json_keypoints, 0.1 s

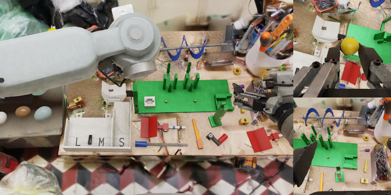R 422 -212 286, 81 12 -57, 14 -99 0, 92. L 493 98 224, 37 9 -92, 24 -97 1, 25. Camera 103 46 844, 44 1 -90, 1 -100 -1
{"right": {"points": [325.1, -226.0, 354.5, 414.4, -156.4, 285.7, 430.4, -267.4, 285.6]}, "left": {"points": [447.6, 88.0, 334.4, 498.0, 76.8, 223.8, 487.1, 120.1, 223.5]}}

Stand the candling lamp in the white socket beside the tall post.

{"left": {"points": [447.7, 59.4, 331.9, 494.6, 63.2, 221.0, 488.4, 82.2, 220.9]}}
